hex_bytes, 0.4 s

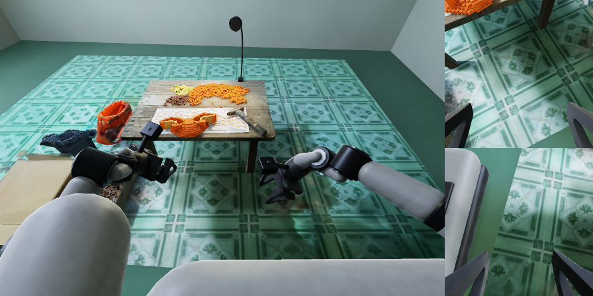R 119 545 355, -61 79 -10, -18 -1 98, 59. L -188 496 425, 32 73 60, 88 0 -47, 89. Base. Camera 641, -1 71 70, 100 1 0

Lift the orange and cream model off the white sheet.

80080080080080080055A8008008008008008000238F185A800
